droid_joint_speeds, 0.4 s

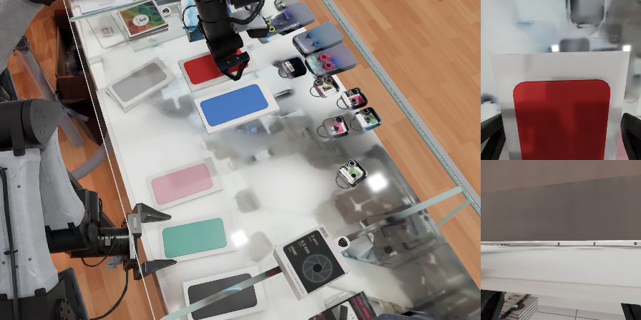R joints 70 149 27 38 64 -96, 202 -129 22, 86 -26 -44, 29 96 0, 98. L joints -13 135 110 -55 1 -8, 485 140 173, 17 -5 -99, -9 -100 4, 97. Camera 227 -425 874, 21 41 -89, 89 -46 0

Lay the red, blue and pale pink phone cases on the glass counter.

[0.13, -0.01, 0.04, -0.15, 0.16, 0.11, 0.00, 0.00, -0.32, -0.21, 0.05, 0.00, 0.02, 0.00]
